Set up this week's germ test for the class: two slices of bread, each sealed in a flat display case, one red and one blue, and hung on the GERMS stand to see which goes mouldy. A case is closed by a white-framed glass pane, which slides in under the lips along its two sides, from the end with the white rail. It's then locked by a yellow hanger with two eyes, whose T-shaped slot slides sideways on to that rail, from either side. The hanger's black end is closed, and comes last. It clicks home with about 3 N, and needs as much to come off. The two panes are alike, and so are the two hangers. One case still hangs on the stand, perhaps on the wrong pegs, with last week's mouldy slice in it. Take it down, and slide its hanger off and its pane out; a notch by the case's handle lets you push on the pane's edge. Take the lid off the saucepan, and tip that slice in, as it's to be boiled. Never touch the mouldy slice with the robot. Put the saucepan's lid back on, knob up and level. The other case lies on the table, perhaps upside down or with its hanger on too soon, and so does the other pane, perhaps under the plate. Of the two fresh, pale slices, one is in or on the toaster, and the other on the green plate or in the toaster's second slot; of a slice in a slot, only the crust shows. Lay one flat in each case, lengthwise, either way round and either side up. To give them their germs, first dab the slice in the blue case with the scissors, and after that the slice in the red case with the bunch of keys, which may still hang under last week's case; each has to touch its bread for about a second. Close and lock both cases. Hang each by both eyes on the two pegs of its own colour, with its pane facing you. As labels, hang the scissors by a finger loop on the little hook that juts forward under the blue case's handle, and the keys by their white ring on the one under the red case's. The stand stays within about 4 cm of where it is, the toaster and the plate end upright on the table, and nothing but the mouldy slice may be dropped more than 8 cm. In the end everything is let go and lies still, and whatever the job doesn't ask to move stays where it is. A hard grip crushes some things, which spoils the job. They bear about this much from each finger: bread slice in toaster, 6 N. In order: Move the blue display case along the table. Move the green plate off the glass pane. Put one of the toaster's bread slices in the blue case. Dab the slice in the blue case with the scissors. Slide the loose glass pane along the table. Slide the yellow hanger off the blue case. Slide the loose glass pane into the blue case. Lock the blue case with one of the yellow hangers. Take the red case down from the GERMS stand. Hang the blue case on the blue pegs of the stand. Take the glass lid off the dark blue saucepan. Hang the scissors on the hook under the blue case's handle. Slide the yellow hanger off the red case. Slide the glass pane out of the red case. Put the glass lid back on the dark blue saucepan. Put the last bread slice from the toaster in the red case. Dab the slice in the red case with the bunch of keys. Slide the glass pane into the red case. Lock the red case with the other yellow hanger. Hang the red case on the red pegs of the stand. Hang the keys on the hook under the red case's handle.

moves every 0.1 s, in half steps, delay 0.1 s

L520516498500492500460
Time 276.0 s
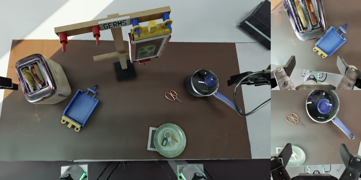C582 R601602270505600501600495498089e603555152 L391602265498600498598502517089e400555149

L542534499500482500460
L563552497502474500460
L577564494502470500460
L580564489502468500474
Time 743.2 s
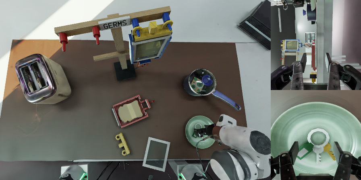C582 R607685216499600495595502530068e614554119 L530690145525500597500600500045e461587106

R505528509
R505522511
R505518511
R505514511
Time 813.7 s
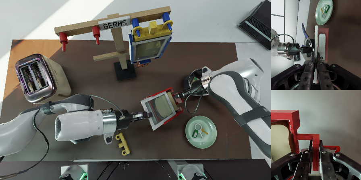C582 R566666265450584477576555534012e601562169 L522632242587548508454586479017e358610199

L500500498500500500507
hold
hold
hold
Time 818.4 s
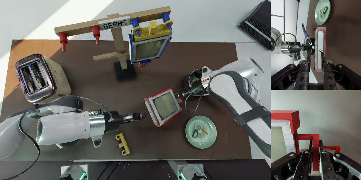C582 R566666265450584477576555534013e601562169 L513627240587549507453586479024e351612194

hold
hold
L500498500e500502500
L498494500496498498500e498500498
L494486501494494497500e495494493
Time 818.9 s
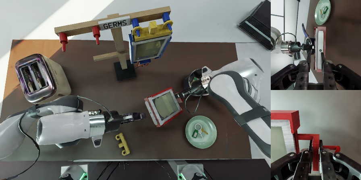C582 R566666265450584477576555534013e601562169 L513627240587549507454586479024e351612194

L488476503492490499500e493486487
L481466504488488499500e488478481
L474456503486484500500e485468472
L465454504484480502500e482456464
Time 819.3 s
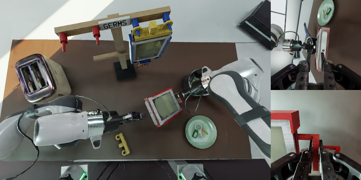C582 R566666265450584477576555534013e601562169 L513624241588547508457586472024e350611193

L462452502481476506500e479448455
L458452495477474508500e479440449
L457452489475472507500e478436443
L458454483473470509500e479432437
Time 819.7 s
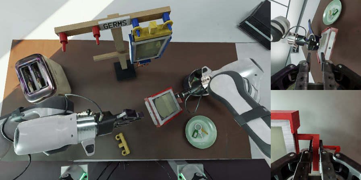C582 R566666265450584477576555534013e601562169 L509614242587547513462582457024e348606189

L456458475469468509500e481430432
L459464469467466508500e482428426
L462468466465462508500e487426420
L464476462463460510500e491424417
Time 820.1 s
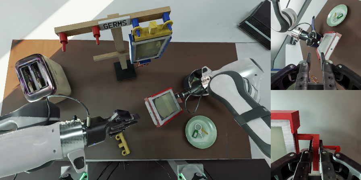C582 R566666265450584477576555534013e601562169 L505604240585550518471573438024e347597181

L467484456461458510500e495424413
L471492453459456512500e502424410
L475500451457454511500e508424406
L481510450457452511500e516424405
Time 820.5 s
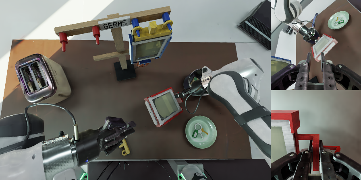C582 R566666265450584477576555534013e601562169 L502597234580555523485556419024e346587170

L485522450457450511500e522426406
L490536449455448511500e528428407
L492548449454446513500e536432407
L493560449452442513500e542434410
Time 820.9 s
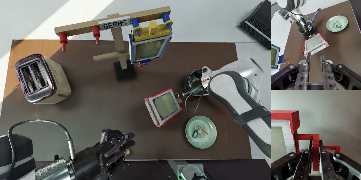C582 R566666265450584477576555534013e601562169 L502596224572564527509531405024e350576157

L495570451452440513500e548438413
L497582453452438513500e555442418
L497592455454438515500e561446422
L495602457454436515500e564450427
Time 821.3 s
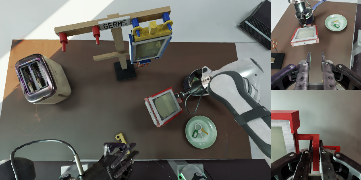C582 R566666265450584477576555534013e601562169 L503602216562573529533509406024e356568148

L492610459454434515500e568454433
L490616461456432515500e571458439
L488622462456432517500e572462446
L484626464458432518500e574466452
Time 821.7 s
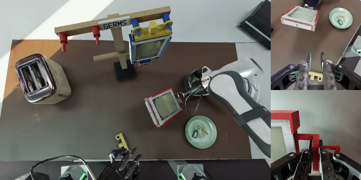C582 R566666265450584477576555534013e601562169 L505615208549582528562490422024e366561139

L480628466460432518500e575470458
L475630467462430518500e572476464
L471630467464432518500e572478470
L467628466466432518500e569482475
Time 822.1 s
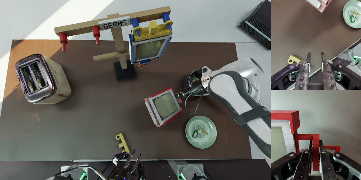C582 R566666265450584477576555534013e601562169 L506631201535591524585480451024e377557133

L463624466468434519500e566486481
L460620465470436519500e562488485
L458614465472438519500e559490490
L455608467474442519500e555492494
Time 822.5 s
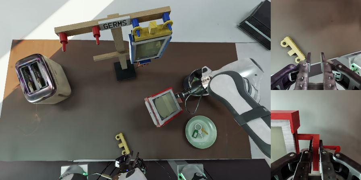C582 R566666265450584477576555534013e601562169 L504648194522596517597481485024e387555131

L453602467476444519500e553494496
L453594469478448520500e548496499
L455586471480452518500e544496501
L457578473482456518500e538498502
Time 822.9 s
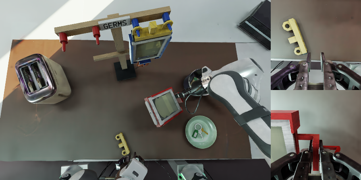C582 R566666265450584477576555534013e601562169 L501661189511599510598487515024e394554130

L456570475484462516500e532498501
L458560477486466515500e528500503
L460550482489472513500e520500502
L461542486491478513500e514500500
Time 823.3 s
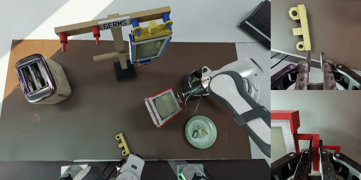C582 R566666265450584477576555534013e601562169 L499669185505600504594494533024e399553131

L465532490493484511500e510500499
L468524495495490510500e506500499
L472518499495494508500
L472516499495494506500
